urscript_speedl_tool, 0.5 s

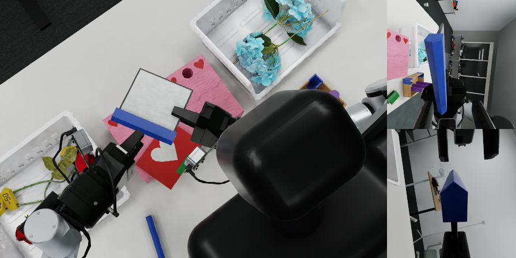R -36 1007 232, -93 -6 36, 13 -97 18, 5. L -115 963 158, 59 21 78, 12 -98 18, 50. Camera 1354, 0 98 19, 100 0 0

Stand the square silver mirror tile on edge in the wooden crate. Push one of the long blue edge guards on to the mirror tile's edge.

speedl(in_tool([0.000, 0.000, 0.000, 0.00, 0.00, 0.00]), a=5) # right
rq_move(255) # right
speedl(in_tool([0.000, -0.001, -0.003, 0.00, 0.00, 0.00]), a=5) # left
rq_move(115) # left
